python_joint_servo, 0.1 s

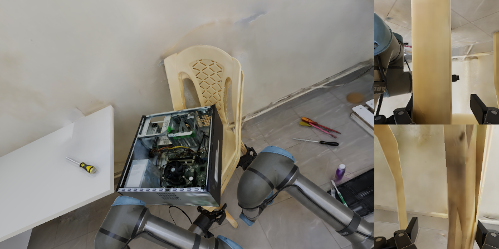R joints -50 -160 -102 74 63 -4, 702 35 261, 97 22 -9, 23 -96 14, 77. L joints -25 -148 -134 -216 -21 134, 407 197 281, 74 -62 -26, 62 78 -10, 76. Camera -2 -10 1349, 66 24 -71, -5 -93 -35
right.servo_j([-0.867, -2.787, -1.779, 1.299, 1.106, -0.078])
right.gripper.move(0.077)
left.servo_j([-0.435, -2.586, -2.341, -3.774, -0.364, 2.343])
left.gripper.move(0.076)

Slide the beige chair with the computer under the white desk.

right.servo_j([-0.858, -2.782, -1.776, 1.292, 1.097, -0.076])
right.gripper.move(0.076)
left.servo_j([-0.432, -2.585, -2.336, -3.789, -0.366, 2.353])
